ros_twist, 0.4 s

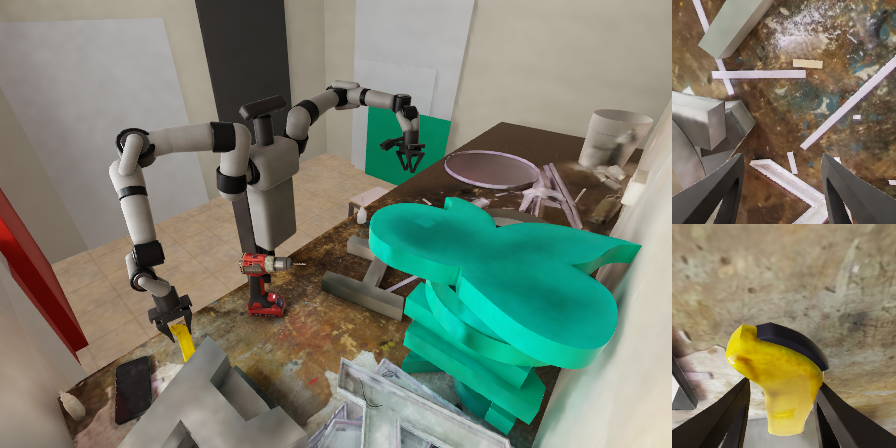R 128 -524 55, 33 -12 -94, 36 93 1, 39. L 392 306 297, 17 -19 -97, -75 61 -25, 49. Camera 793 -752 804, -47 68 -56, 83 56 0

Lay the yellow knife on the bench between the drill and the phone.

right_twist: {linear: {x: -0.006, y: -0.006, z: -0.034}, angular: {x: 0.01, y: 0.00, z: -0.02}}
right_gripper: {position: 0.000}
left_twist: {linear: {x: 0.000, y: 0.000, z: 0.000}, angular: {x: 0.00, y: 0.00, z: 0.00}}
left_gripper: {position: 0.050}
